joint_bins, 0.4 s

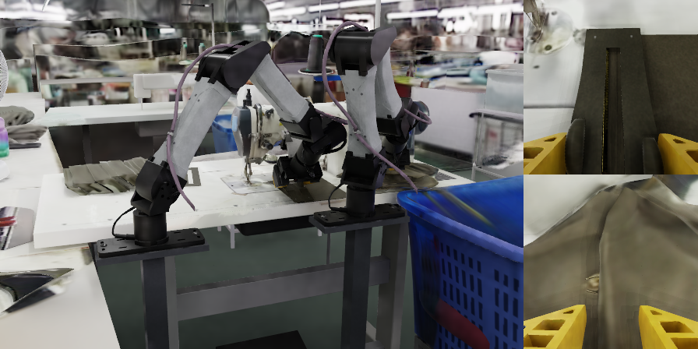R joints -56 73 17 14 -25 -24, 225 -432 60, 73 -31 -61, -37 -93 2, 33. L joints -71 127 83 -25 -43 -61, 259 -176 32, 74 -3 -67, -3 -100 1, 54. Camera -964 352 418, 91 -33 -27, -34 -94 0

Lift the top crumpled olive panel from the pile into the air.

128 132 126 134 128 128 87 128 131 125 133 128 130 143
